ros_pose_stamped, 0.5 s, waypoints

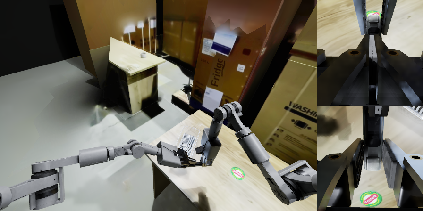R 454 -221 146, -1 -1 -100, 100 9 -1, 20. L 452 -168 153, 8 -84 -53, -100 -10 0, 0. Base. Camera 57 1 838, 77 0 -64, 1 -100 0
right_pose: {position: {x: 0.4538, y: -0.2211, z: 0.1463}, orientation: {x: -0.674, y: -0.739, z: 0.006, w: 0.001}}
right_gripper: {position: 0.0204}
left_pose: {position: {x: 0.4522, y: -0.1681, z: 0.1530}, orientation: {x: 0.646, y: -0.589, z: 0.361, w: 0.325}}
left_gripper: {position: 0.0000}
base: {forward: 0.0000, left: 0.0000, turn_left: 0.000}

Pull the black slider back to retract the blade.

right_pose: {position: {x: 0.4531, y: -0.2197, z: 0.1468}, orientation: {x: -0.672, y: -0.740, z: 0.004, w: 0.002}}
right_gripper: {position: 0.0000}
left_pose: {position: {x: 0.4534, y: -0.1769, z: 0.1520}, orientation: {x: 0.646, y: -0.590, z: 0.359, w: 0.324}}
base: {forward: -0.0002, left: -0.0001, turn_left: -0.001}
